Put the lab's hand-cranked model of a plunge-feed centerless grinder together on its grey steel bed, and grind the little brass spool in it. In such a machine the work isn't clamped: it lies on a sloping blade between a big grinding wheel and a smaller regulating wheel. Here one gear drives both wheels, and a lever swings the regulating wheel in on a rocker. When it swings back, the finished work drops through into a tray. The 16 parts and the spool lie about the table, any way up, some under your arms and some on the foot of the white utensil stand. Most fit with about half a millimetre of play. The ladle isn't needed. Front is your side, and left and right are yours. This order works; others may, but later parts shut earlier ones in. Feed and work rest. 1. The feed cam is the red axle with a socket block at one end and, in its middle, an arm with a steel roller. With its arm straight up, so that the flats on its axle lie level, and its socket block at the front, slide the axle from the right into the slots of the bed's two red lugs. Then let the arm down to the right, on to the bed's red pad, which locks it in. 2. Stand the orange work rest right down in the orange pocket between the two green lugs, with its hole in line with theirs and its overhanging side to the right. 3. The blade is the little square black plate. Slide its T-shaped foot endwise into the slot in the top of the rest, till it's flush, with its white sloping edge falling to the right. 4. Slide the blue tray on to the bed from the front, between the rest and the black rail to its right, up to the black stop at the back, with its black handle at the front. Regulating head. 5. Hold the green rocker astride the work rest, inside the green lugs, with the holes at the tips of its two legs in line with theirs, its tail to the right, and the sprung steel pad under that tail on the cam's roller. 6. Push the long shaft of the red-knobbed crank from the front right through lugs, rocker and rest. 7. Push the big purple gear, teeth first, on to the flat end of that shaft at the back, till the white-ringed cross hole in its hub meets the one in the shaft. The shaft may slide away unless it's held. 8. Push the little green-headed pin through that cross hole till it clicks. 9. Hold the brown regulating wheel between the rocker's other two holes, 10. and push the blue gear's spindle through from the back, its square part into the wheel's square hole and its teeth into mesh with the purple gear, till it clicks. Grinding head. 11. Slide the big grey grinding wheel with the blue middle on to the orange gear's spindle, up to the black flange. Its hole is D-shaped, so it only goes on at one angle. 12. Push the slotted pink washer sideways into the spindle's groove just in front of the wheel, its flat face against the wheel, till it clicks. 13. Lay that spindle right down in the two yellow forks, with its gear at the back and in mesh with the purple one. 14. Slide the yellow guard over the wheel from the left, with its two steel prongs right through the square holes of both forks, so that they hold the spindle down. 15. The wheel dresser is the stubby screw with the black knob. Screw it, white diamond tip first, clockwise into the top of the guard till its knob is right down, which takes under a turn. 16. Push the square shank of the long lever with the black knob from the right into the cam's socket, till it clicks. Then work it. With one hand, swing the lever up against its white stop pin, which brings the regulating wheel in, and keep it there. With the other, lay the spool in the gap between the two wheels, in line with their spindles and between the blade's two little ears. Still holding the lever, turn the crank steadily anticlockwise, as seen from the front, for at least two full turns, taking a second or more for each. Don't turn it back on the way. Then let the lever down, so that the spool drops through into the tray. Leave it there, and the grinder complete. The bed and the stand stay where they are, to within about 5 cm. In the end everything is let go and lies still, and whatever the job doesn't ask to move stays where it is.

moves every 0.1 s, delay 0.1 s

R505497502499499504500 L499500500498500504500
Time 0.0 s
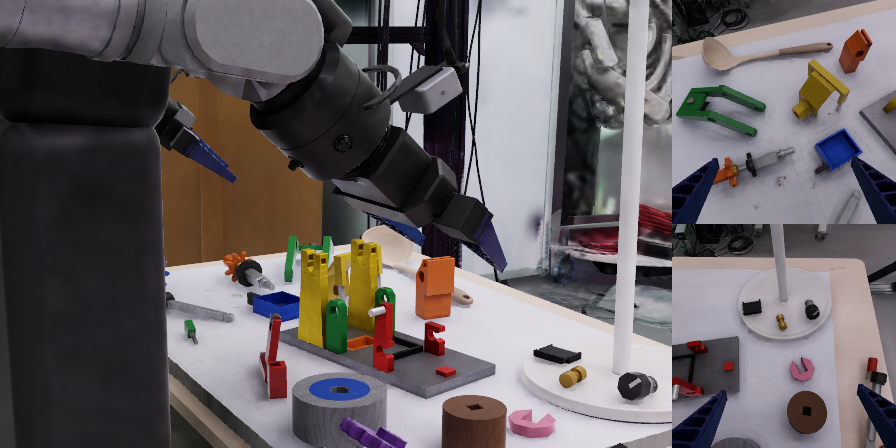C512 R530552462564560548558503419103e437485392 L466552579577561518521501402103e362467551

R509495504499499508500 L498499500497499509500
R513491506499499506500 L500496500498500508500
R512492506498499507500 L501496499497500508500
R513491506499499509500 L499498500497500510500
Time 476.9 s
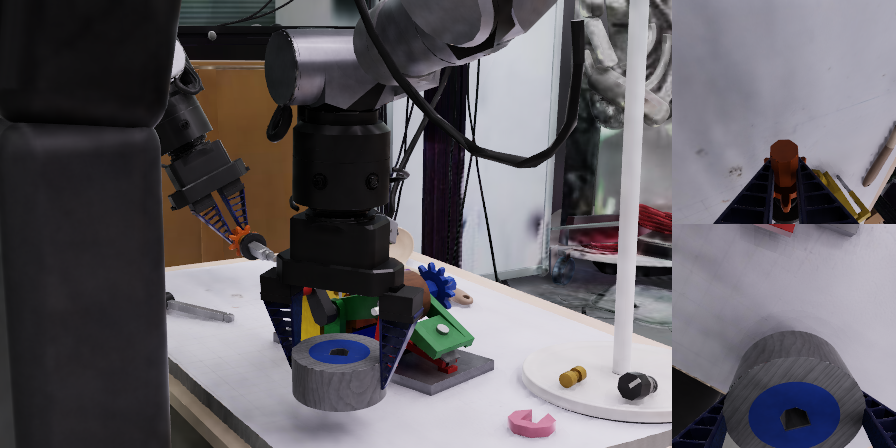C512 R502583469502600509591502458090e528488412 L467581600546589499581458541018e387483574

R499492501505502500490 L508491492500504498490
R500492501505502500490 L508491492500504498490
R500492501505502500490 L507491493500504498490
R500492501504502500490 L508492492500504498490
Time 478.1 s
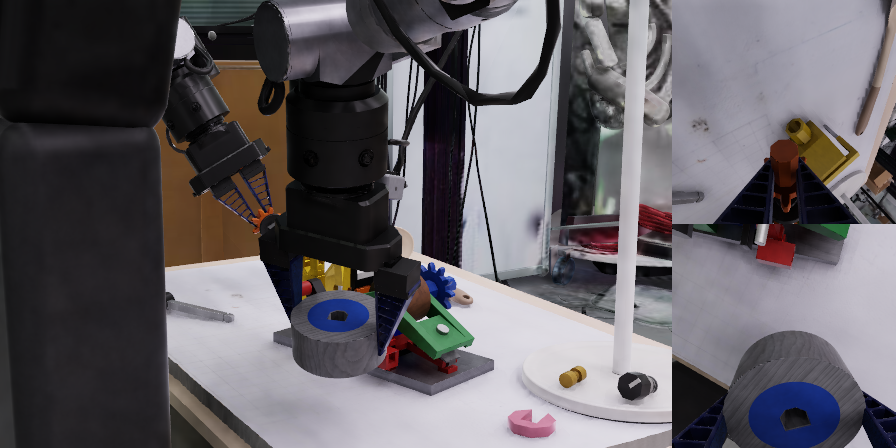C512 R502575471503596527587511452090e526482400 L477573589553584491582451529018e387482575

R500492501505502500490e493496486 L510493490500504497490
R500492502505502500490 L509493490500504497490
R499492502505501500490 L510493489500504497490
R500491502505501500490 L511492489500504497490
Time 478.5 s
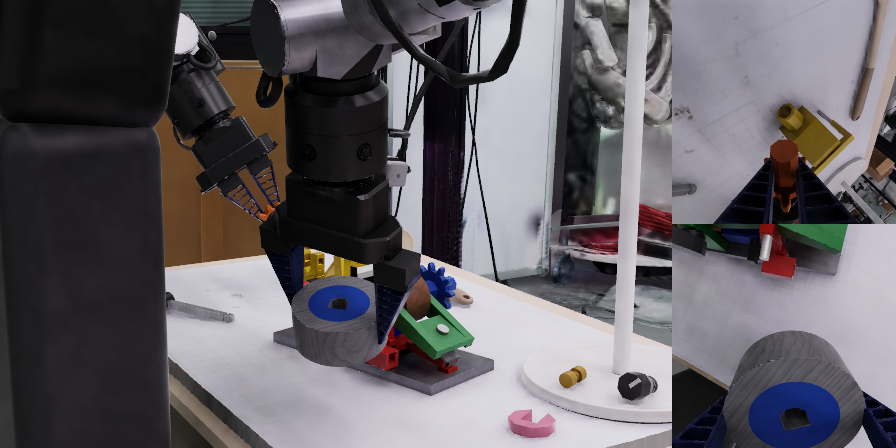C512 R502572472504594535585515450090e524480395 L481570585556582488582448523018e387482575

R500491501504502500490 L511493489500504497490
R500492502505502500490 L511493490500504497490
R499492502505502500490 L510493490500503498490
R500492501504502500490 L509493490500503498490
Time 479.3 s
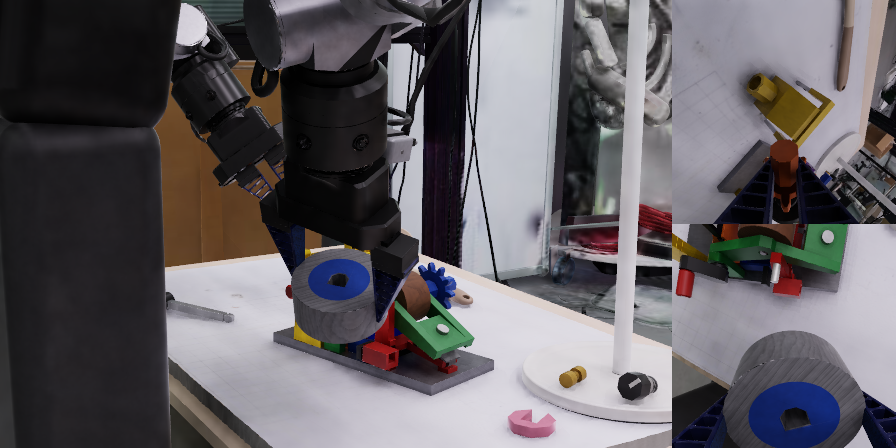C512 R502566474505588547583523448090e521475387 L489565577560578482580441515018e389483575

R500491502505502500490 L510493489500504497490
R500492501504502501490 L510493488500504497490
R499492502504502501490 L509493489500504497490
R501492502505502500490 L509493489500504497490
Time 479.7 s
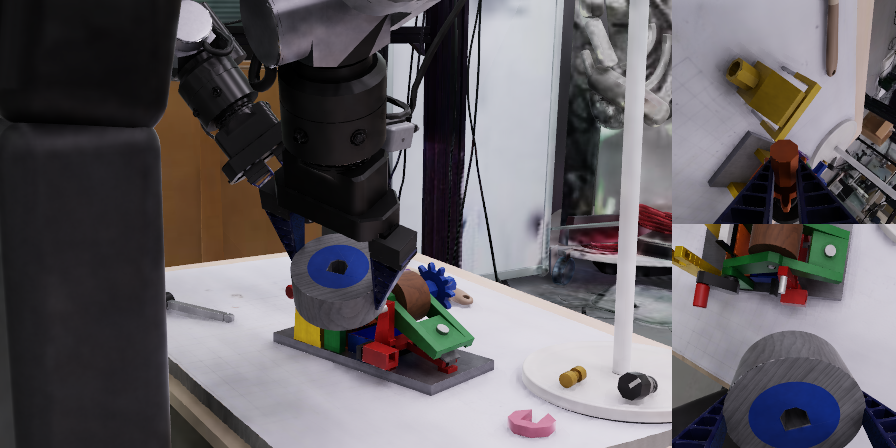C512 R503562475506585552581527447090e520472384 L492563573562575479578438510018e390484575

R499492503505501500490 L510493489500503497490
R500492503505501501490 L510493489500504497490
R500492504505502501490 L510493489500504497490
R501493502504502500490 L510493489500503497490e503507497
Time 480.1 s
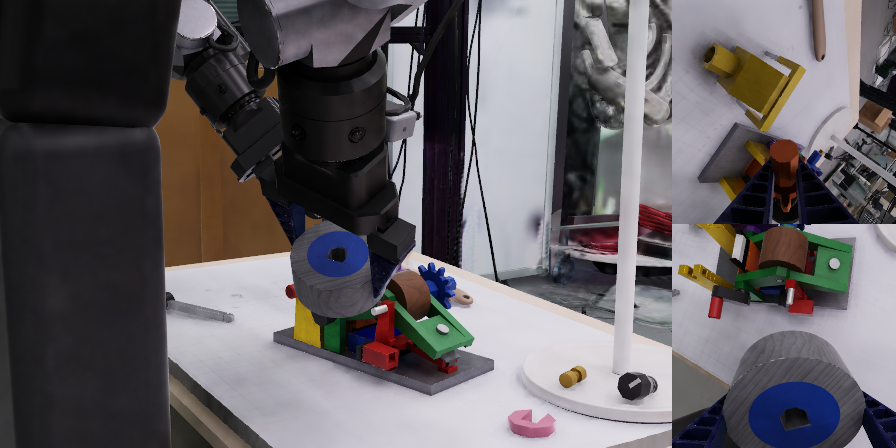C512 R503560476507581558579531447090e518470382 L496560569564573476576435506018e391486575

R499492503505501500490 L509493489500504497490e503507496
R500492503505501501490 L510492490500504497490
R500492503504502501490 L510492492500503497490
R501493503504502500490 L510493490501503497490
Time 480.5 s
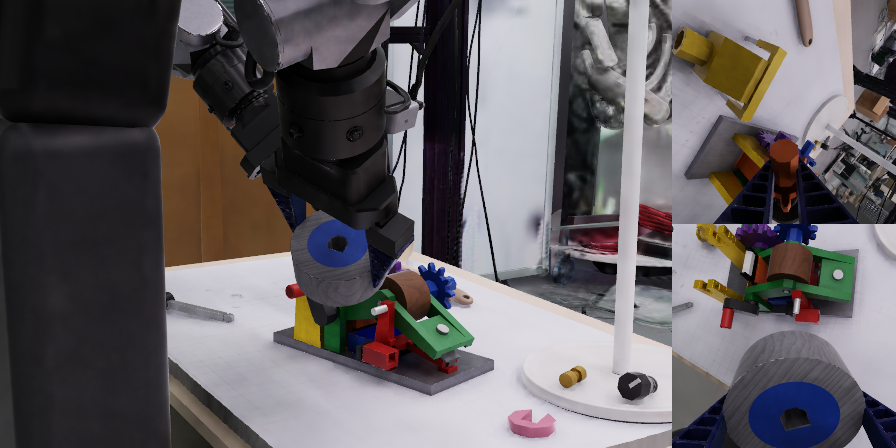C512 R503557478507578563578535448090e516468379 L500557565566570473573432503018e393488574

R499493504505501501490 L509494489501503497490
R500493504505501501490 L510492488500504496490
R502494504505501500490 L510493489500504496490
R501494504505501500490 L510493489500503497490
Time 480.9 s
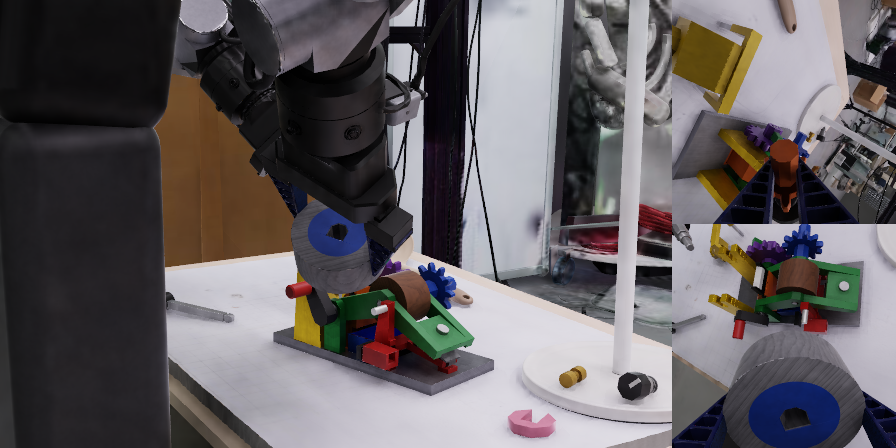C512 R502554480507573568576540449090e515467378 L503555561567568471571429499018e394489574

R501494504504502501490 L509493489500503497490
R500494504504502501490 L510492489500503496490
R500494504505501500490 L509493490500503496490
R500494507506501501490 L507494488501503497490
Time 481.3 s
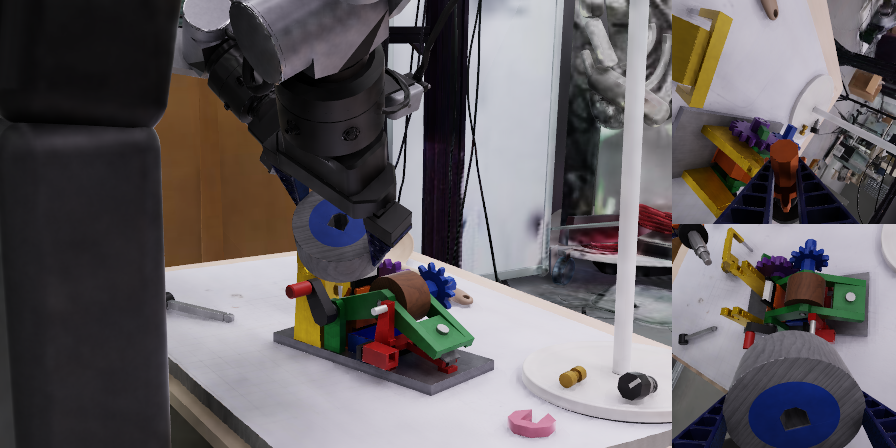C512 R503552482508568573575544450090e512468376 L507553556569564468567426495018e396490573

R501493510507502502490 L506495486501502498490
R501493511508502502490 L505495484500502498490
R501493511508502501490 L505495485500502497490
R501494509507502501490 L505496488500502498490
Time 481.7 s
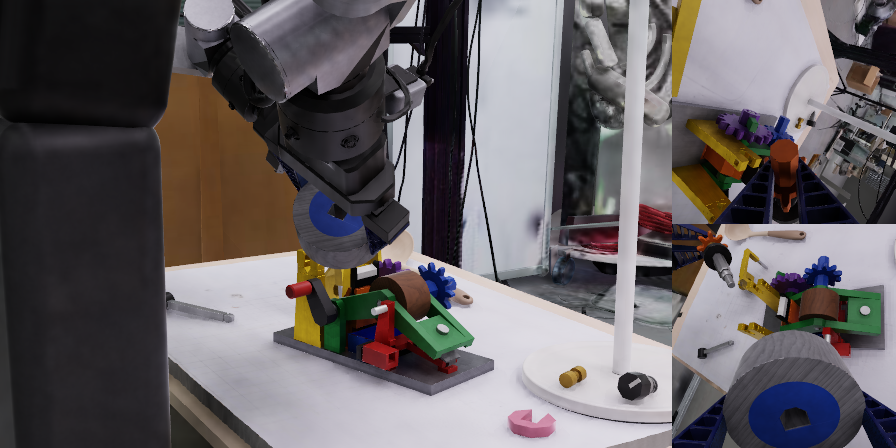C512 R503549486509560580572551454090e508470375 L509551551570563467564424493018e397492573

R501496511507502502490 L502497493
R501497513508502502490 L501498497
R501497515510502502490e479517500
R501498514510503502490e478518500
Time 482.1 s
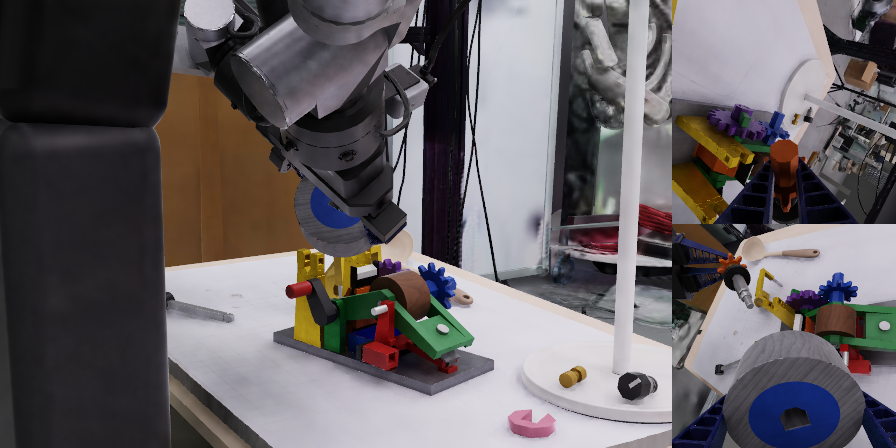C512 R503547491509552585570558458090e503474374 L510551549571562466564423492018e397492572

R502499513509503502490
R501500513509501503490
R502500514509501503490
R502500514509502502490
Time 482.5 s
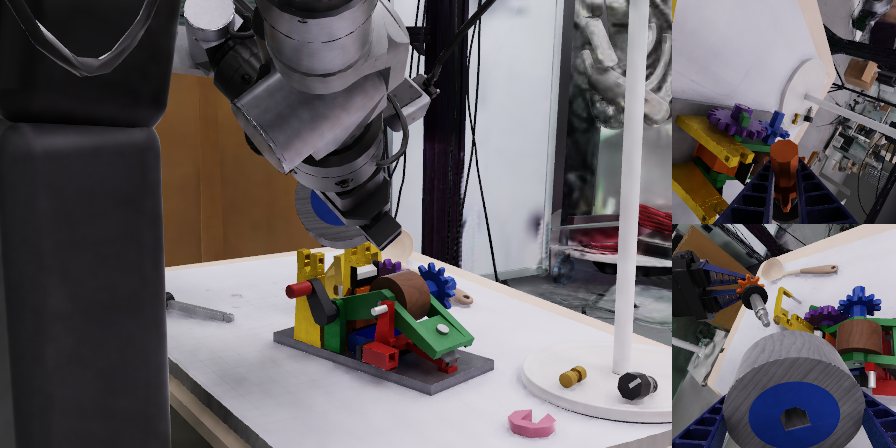C512 R503547498509538592565567465090e495482376 L510551549570562466564423492018e397492572

R501500508505502501490
R502501508505501501490
R501499512508501502490
R501500513509501502490
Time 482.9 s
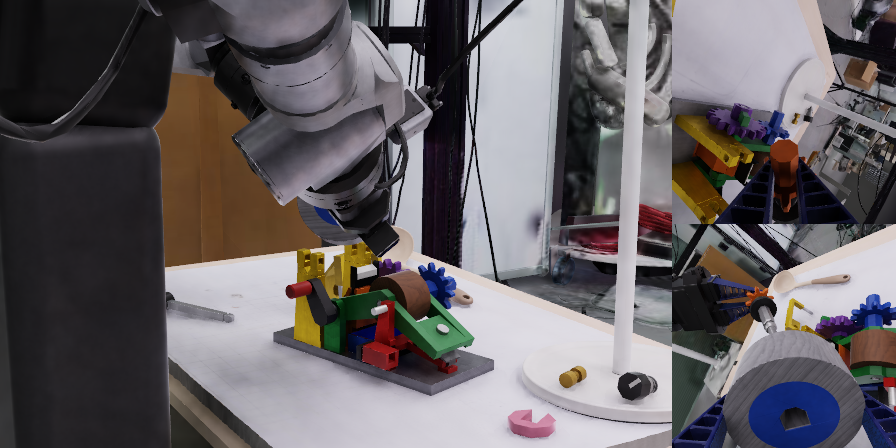C512 R503547501510531595563572470090e490487378 L510550549570562466564423492018e397492572

R501501511508501502490
R502500508505501501490
R502500508505501501490e499508508
R501500509506500501490
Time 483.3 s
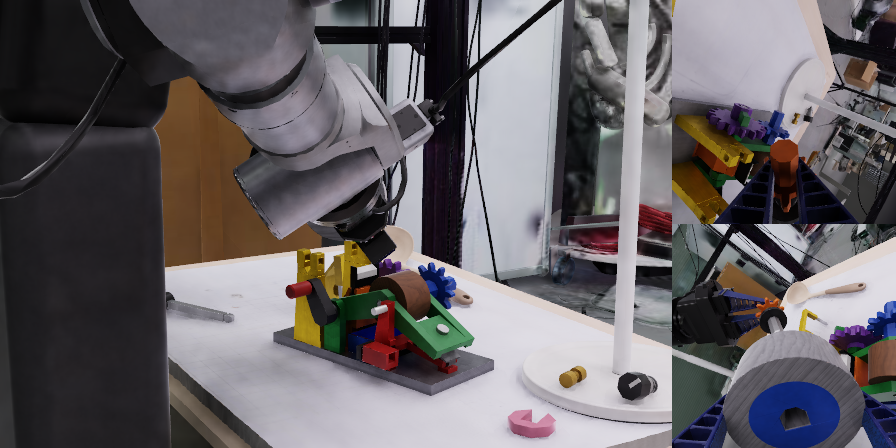C512 R504547506511521597561576476090e486493382 L510550549570562466564423492018e397492572

R500501509506500501490
R500501508505500501490
R501500507504500501490
R501500506504500501490
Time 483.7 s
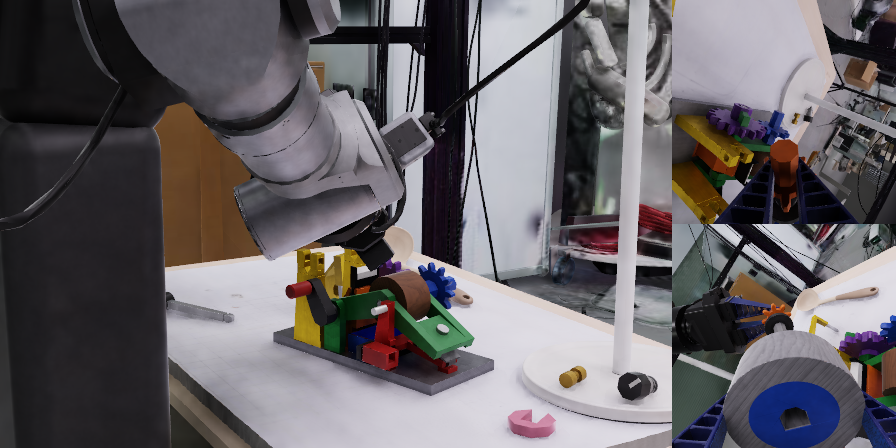C512 R504548509511514598559579482090e485497386 L510550549570562466564423492018e397492572

R501499506504500501490
R501500505503500501490
R501499505503500500490
R501499505503500500490
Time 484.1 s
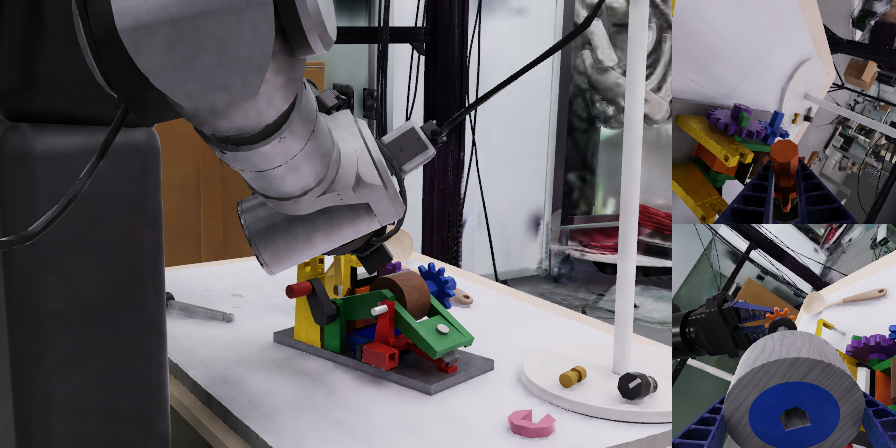C512 R503548511511510599557581486090e484499389 L510550549570562466564423492018e397492572

R501499505503500500490
R501499505504500500490
R501500505504500501490
R502500505503500501490
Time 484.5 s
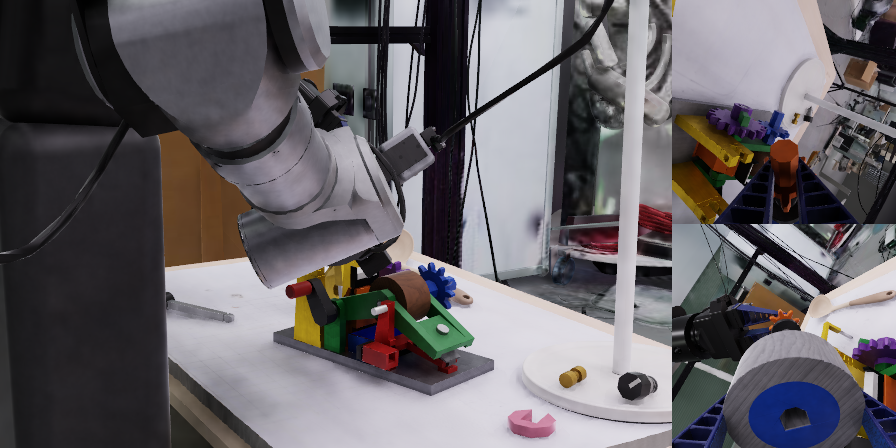C512 R504548513511505599556582490090e483501392 L510550549570562466564423492018e397492572

R502500505503500500490
R501499505503500501490
R501500504503500501490
R500499504
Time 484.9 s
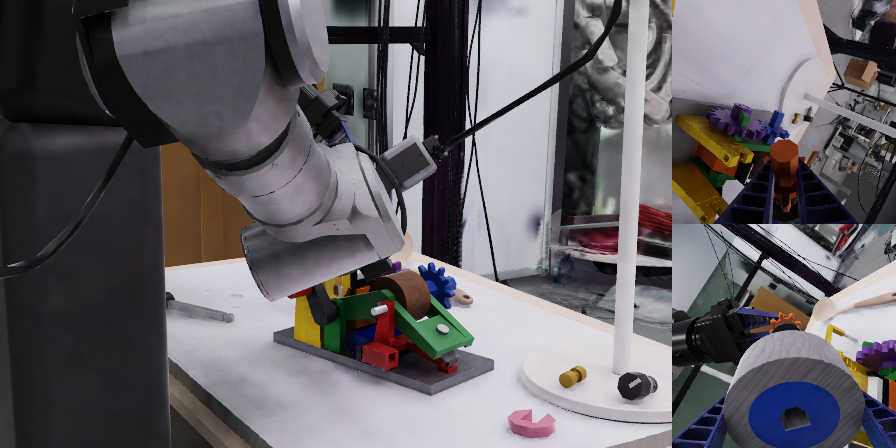C512 R504549515511502599555583492090e483503394 L510550549570562466564423492018e397492572

R500499502
R500498501
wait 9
L500500499
L499499498
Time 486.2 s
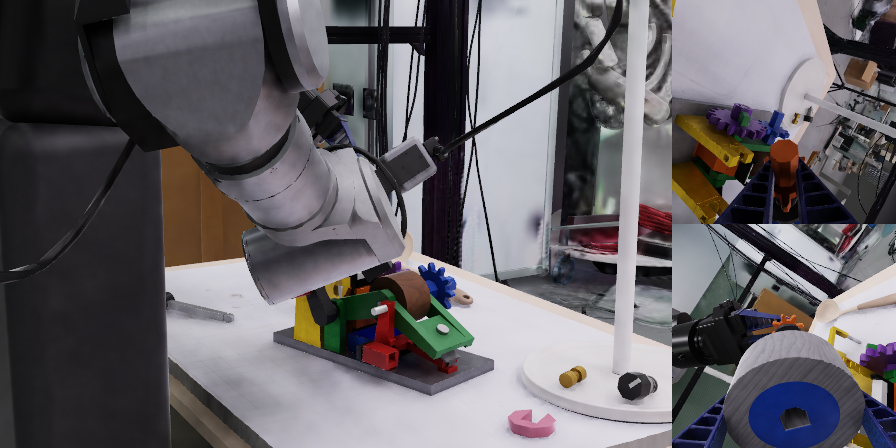C512 R504548515511501599555583494090e483504395 L510550549570562466564423492018e397492572

L499499497
L498500496
L498500496
L499500496
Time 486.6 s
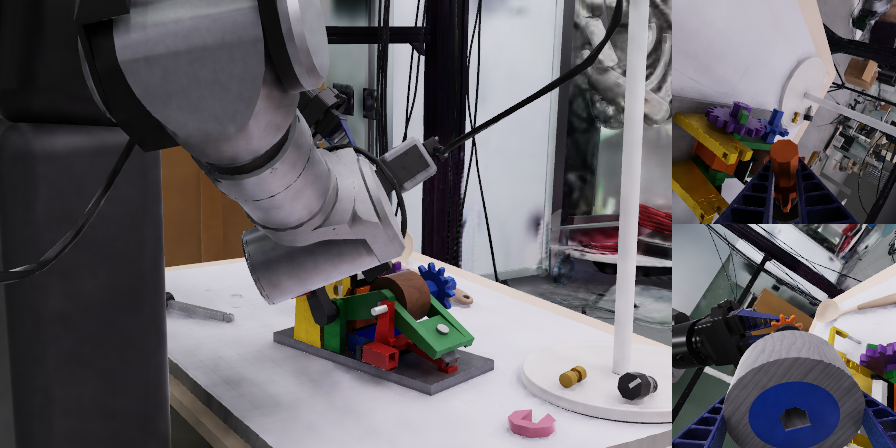C512 R504548515511501599555583494090e483504395 L509550548570562466564423492018e397492572

L499501496
L499501496
L500500496
L500500495
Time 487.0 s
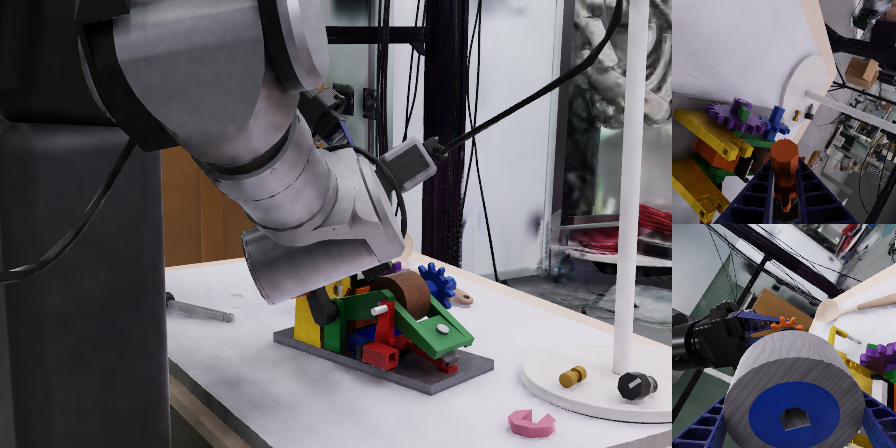C512 R504548515511501599555583494090e483504395 L509550547570562466564424492018e396492572

L499500494
L499500496
L500500496
L500500495
